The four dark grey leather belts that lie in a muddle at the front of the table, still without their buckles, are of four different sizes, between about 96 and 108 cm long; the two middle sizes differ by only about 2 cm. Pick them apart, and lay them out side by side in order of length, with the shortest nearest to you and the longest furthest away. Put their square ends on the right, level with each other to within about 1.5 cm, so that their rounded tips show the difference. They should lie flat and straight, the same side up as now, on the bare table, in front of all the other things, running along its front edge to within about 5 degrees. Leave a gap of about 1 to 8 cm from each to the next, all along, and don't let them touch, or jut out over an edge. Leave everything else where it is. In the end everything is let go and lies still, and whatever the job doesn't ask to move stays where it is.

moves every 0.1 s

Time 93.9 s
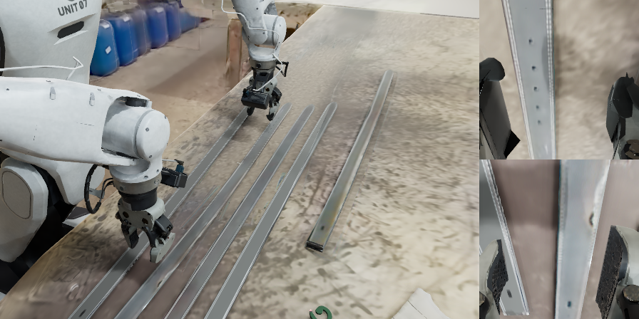C533 R458636383500600500591500459057e401539344 L516637517501600499407501537056e484502515

R484482517501498499500e489497494 L469484510
R484489515501498500500e490501495 L470490509
R490493510 L482494506
R491497508 L486497505500499500500
R491498507 L486498505
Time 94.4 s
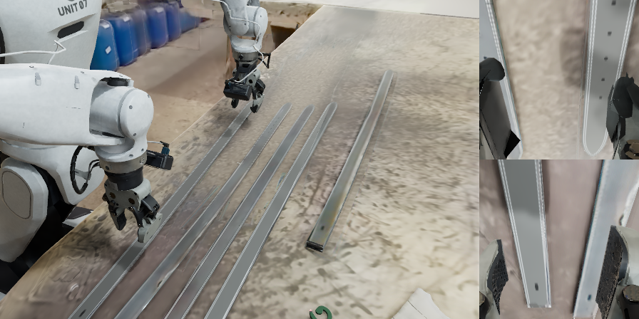C533 R452632389500600500592500462057e398538343 L505634520501600500407501536056e480495517

R491498507500499500500 L484498505
R493498505 L488498504
R494498504 L490499504
R495499503 L492499504
R496499502 L493499503500499500500
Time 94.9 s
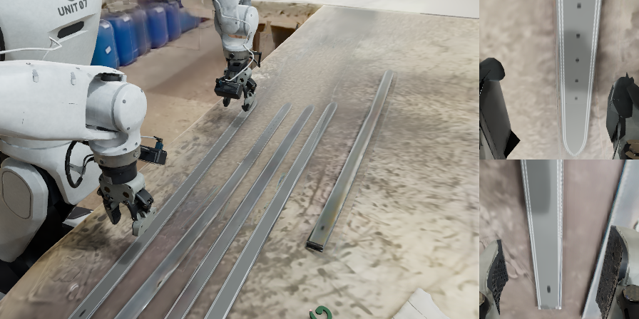C533 R449632392500600500593500463057e398538343 L500634522501600500407501536056e479493518

R496499502 L494498503
R495499502500500500500e500493500 L494499503
R495499502e500493500 L494499503
R498498501 L496499502
R499499502 L499499501
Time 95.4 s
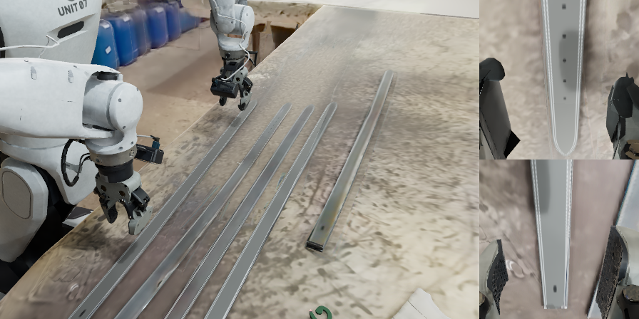C533 R447632393500600500593500463057e398537343 L497633523501600500407501536056e479493518

hold
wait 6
R500512499 L499511500
R499525499 L498522499
R496521498 L497517499
R496518499 L497517499
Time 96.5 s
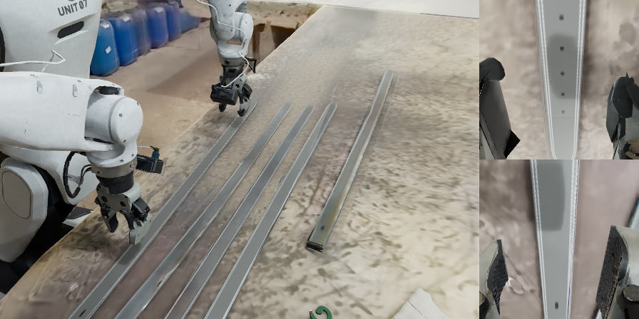C533 R447638393500600500593500463057e399540343 L497639523501600500407501535056e482498518

R500519499 L500519499
R498520499 L498520499
R498513500 L499513499
R499511500 L498511499
R500511499 L499511499
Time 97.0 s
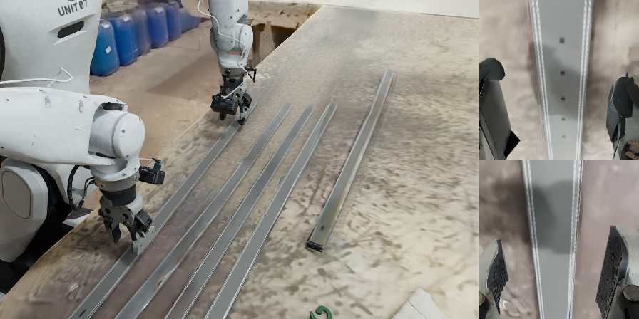C533 R447645393500600500593500463057e400543344 L497646523501600500407501536056e485504518

R499510499 L499510499
R500508499 L500508499
R500508499e498509500 L500508499
R500508499e498509500 L500508499
R499507500 L499508499
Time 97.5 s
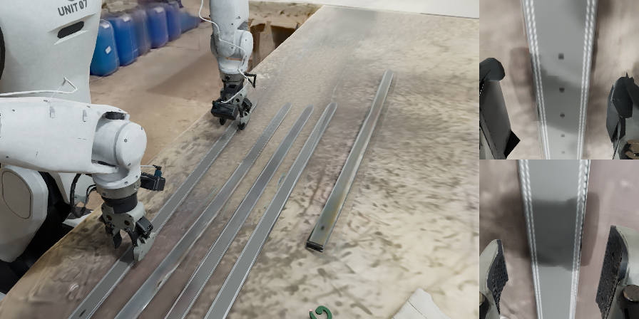C533 R447649393500600500593500463057e401546345 L497650523501600500407501536056e487508518

R500506498 L499507499
R501504499 L499504499
R500502499
hold
hold
R500501499500500500494 L500501499499500500494
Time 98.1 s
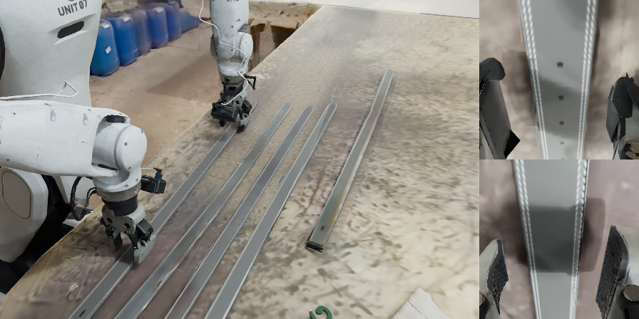C533 R447650393500600500593500463056e401547345 L497651523501600499406501535055e487509518

R500500499500500500494 L500500499499500500494
R500500499500500500489 L500500500500500500489
R500500499500500500489 L500500500500500500489
R500500499500500500489 L500500500500500500489
R500500499500500500489 L500500500500500500489
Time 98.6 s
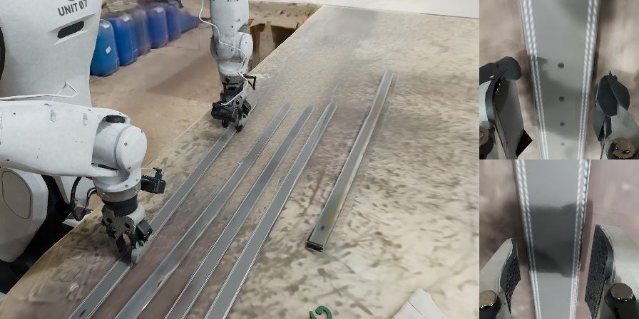C533 R447650393500600500593500463040e401547345 L497651523501600499406502535037e487509518

R500500499500500500489 L500500500500500500489
R500500499500500500489 L500500500500500500489
R500500499500500500489 L500500500500500500489
R500500499500500500490 L500500500500500500489
R500500500500500500491 L500500500500500500494
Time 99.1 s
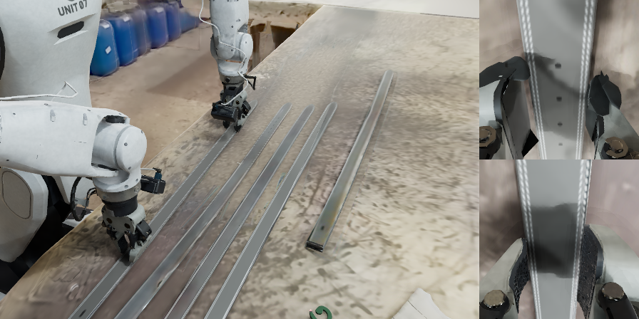C533 R447650393500600500593500464030e401547345 L497651523501600499406502535031e487509518

R500500500500500500494 L500500500500500500494
R501500495500501500494 L504500494500501500494
R501500490500502500504 L509500487500502500504
R502500487 L512499484
R502500488499502500500 L510499485500502500500
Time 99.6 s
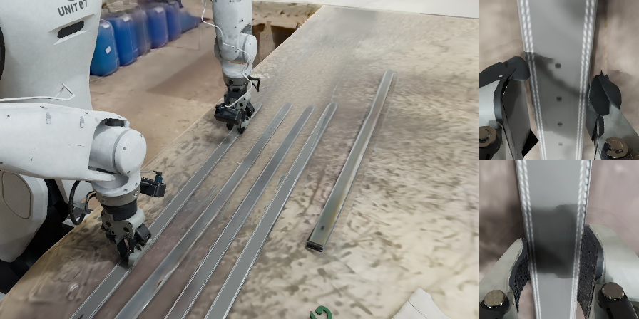C533 R447650390500600501592500462030e399547344 L500651519501600499407501537031e487509516

R501500491499502500500 L507500488
R500500495 L504500493
R500500495 L503500494
R500500495500501500500 L504500494500501500500
R500500495 L505500493
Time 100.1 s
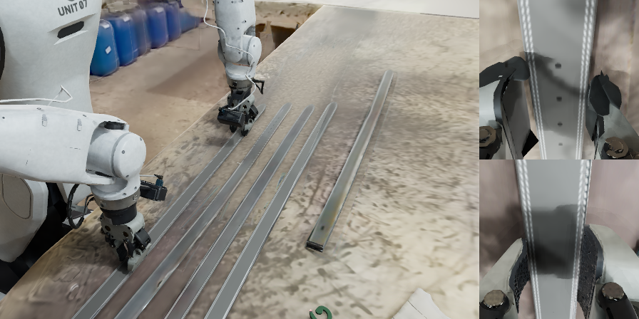C533 R448650388500600500592500460030e398546343 L502651515501600500408501538031e487509514

R500500495 L504500494
R500500495500501500500 L503500494499501500500
R501500495 L503500494
R500500497 L502500496
L501500498
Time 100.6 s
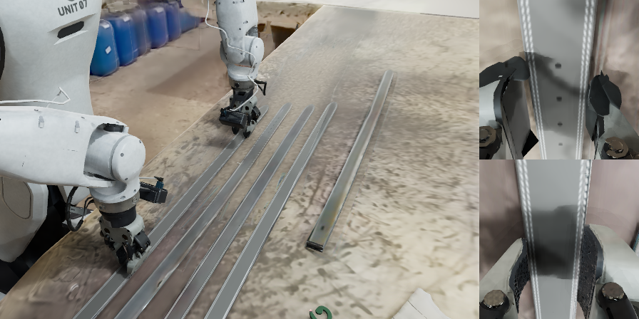C533 R448650386500600501591500459030e397546343 L504651513501600499408502539031e487510513

hold
hold
R500499499500500500531 L500500499500501500529
R500499499500500500531 L500500499500500500529
R500500500500500500521 L500500500500500500520
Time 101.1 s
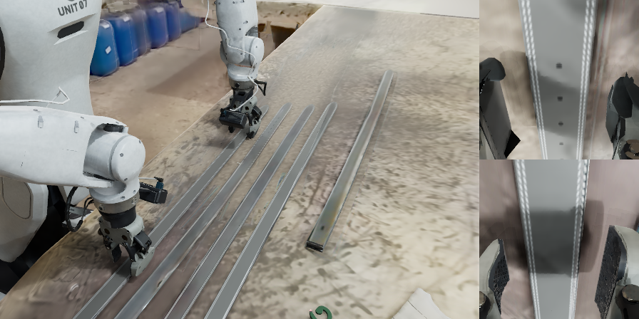C533 R448650385500600500591500459057e397546343 L504651513501600499408502539057e487509513

R500500501500500500505
hold
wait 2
R500482501 L500482500
R500465501 L500465500
R504473499 L503473499
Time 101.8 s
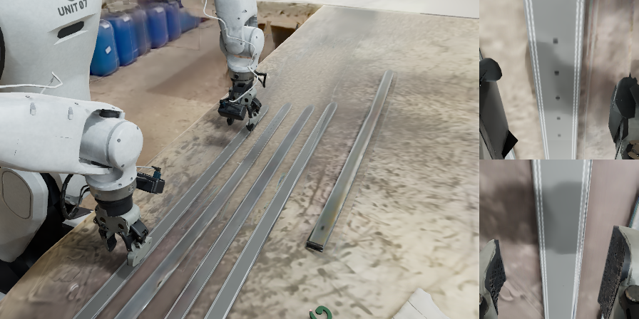C533 R447643386500600500591500459060e396543342 L503644513501600499408501540059e485504514

R504490499 L503490499
hold
hold
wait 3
R513484497500500500540 L514484502500500500540
R525468494500500500540 L529468504500500500540
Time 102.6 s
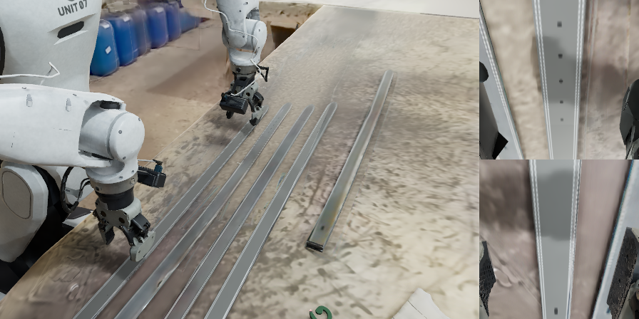C533 R449638385499600501591501459082e396540342 L506638513499600499408500540082e483500514

R536459493499500498540 L542459504500500498540
R536458494499499498529 L542458504500500498528
R536459494500499499517 L542458504500501498516
R536459494500500499507 L542458504500501498506
R535459494 L541458504
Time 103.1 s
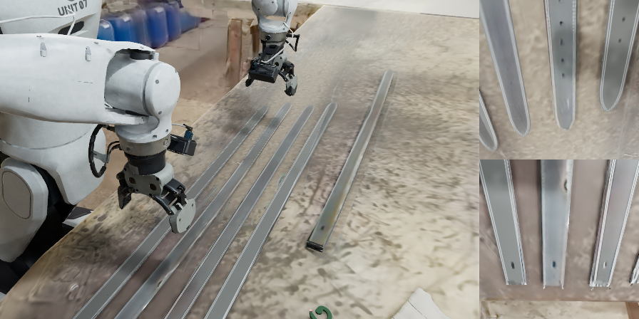C533 R466617381499600501591501459120e401531345 L525618516499600499409500541119e478491516

R535459494 L541458504
R522475497 L526475502
R510491500e505491505 L511492501
Re503495503
hold
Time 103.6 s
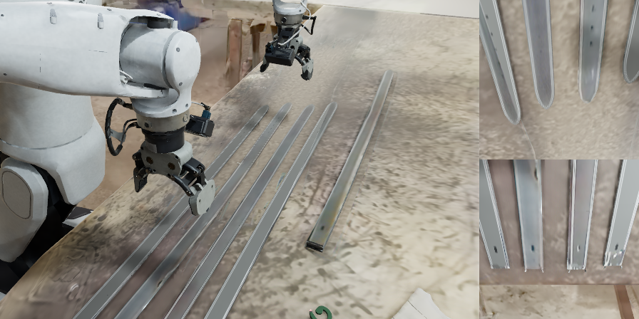C533 R473609380500600500591500459120e405526348 L533609516501600499409501541119e477490517

hold
R500501502
hold
hold
hold
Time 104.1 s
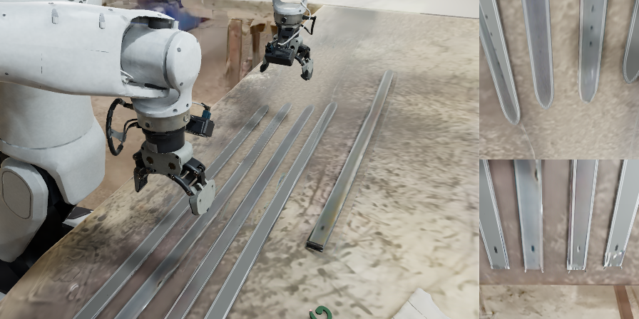C533 R473609380500600500591500459120e405526348 L533609516501600499409501541119e477490517

hold
hold
hold
hold
hold
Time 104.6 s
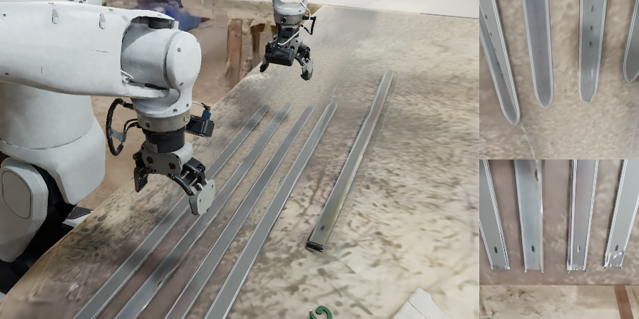C533 R473609380500600500591500459120e405526348 L533609516501600499409501541119e477490517

hold
hold
hold
hold
hold
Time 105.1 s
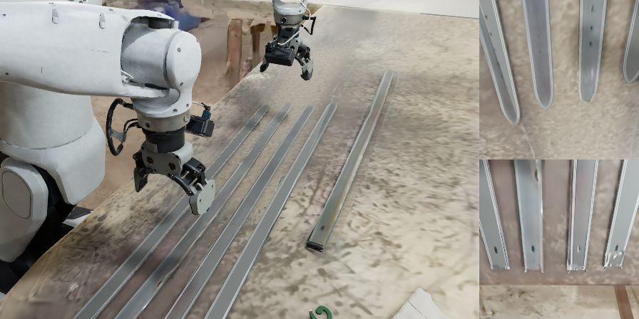C533 R473609380500600500591500459120e405526348 L533609516501600499409501541119e477490517

done
